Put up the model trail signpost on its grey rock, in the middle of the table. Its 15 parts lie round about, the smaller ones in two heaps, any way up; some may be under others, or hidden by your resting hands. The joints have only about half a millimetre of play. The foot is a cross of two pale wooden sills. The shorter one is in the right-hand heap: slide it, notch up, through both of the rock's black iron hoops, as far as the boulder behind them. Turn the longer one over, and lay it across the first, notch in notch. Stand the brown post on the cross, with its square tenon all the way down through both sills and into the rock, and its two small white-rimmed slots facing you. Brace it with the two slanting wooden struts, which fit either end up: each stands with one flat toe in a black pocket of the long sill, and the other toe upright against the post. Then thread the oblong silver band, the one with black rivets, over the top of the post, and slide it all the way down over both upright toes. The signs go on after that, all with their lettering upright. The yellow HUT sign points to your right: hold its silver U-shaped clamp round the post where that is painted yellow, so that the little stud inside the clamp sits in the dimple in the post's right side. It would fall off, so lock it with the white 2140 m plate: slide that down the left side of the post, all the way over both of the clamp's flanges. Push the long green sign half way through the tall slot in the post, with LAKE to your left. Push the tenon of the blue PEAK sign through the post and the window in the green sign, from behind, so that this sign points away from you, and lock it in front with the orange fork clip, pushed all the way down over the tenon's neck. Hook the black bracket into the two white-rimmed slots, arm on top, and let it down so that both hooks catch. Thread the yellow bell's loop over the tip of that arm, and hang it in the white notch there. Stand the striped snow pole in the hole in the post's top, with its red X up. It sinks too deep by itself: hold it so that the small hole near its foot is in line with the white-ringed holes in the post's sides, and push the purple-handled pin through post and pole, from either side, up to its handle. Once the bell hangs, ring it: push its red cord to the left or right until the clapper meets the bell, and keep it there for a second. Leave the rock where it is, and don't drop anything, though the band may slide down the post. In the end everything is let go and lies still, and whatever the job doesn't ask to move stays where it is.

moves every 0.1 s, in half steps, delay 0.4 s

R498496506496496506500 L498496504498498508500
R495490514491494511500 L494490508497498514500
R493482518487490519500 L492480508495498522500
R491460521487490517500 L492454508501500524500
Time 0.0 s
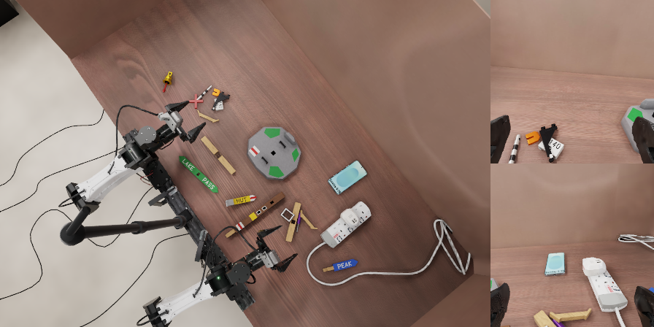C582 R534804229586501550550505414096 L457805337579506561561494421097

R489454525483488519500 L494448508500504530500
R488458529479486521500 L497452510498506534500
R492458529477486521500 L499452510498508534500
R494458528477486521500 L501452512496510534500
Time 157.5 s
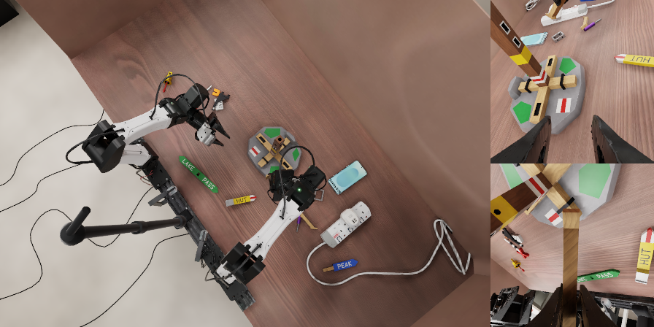C582 R521810283462583541489540409009 L481815314576544452437531429033

R534530530480546533492 L461506512449470515500
R521538545480544535492 L463506512451472513500
R511548557480542535492 L464504508453474511500
R505552560480540535492 L470506504458478508500
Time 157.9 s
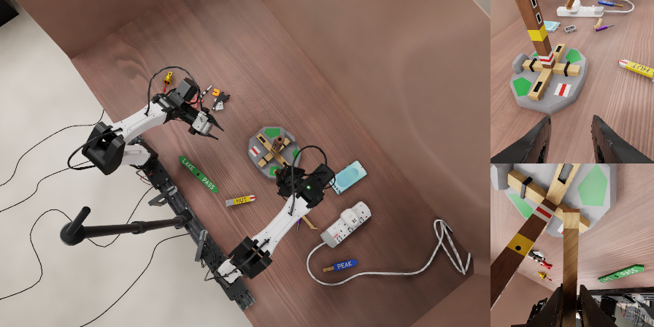C582 R527811286462581545463531412009 L476815320580543457449511415033

R499544550483530527492 L478504497468486504500
R496546534485524523492 L484506493472490504500
R499546526487520517492 L485506491476492501500
R499548522489516517492 L487506491478492501500
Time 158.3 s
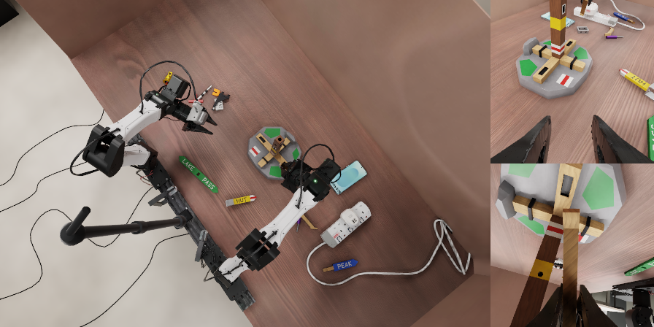C582 R531815293459579547441517421009 L471814324583541463463491408033

R495550516489512515492 L487508489478494501500
R497544512491510513492 L487508489480494501500
R498542508493508510492 L489510489482496501500
R498544508492506508492 L491510486484498501500
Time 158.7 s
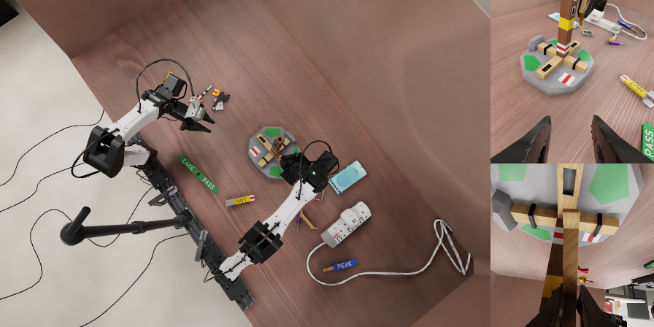C582 R531819299458577547432507427009 L470814325585539465469484406033

R498548506492506508492 L491510486484498501500
R498552506492506508492 L491510486484498501500
R496554504490506509492 L491510486484498501500
R494552498491504511492 L493506490488500499500
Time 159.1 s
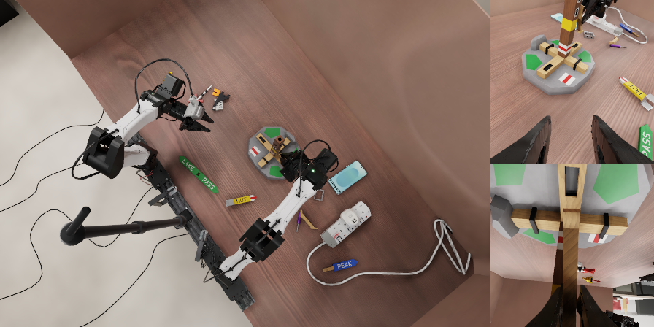C582 R531821301458577548428504431009 L469814326585539466471482406033

R492548494489502511492 L496504494494500498500
R494544494490500509492 L500504496
R494540494490500507492 L500504498
R494536494492500506492
